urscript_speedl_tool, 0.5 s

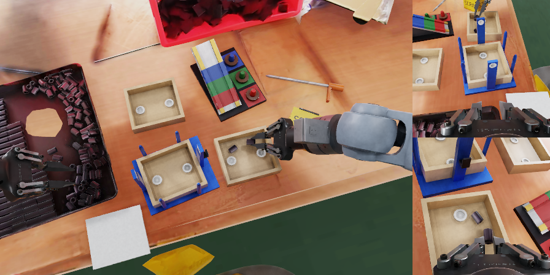R 116 796 289, -55 81 23, 3 -25 97, 13. L -268 665 169, 62 77 15, 23 0 -97, 26. Camera 837, 0 94 35, 100 0 0

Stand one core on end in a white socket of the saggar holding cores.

speedl(in_tool([0.028, -0.006, -0.012, -0.05, -0.07, -1.01]), a=5) # right
rq_move(255) # right
speedl(in_tool([0.000, 0.000, 0.000, 0.00, 0.00, 0.00]), a=5) # left
rq_move(190) # left
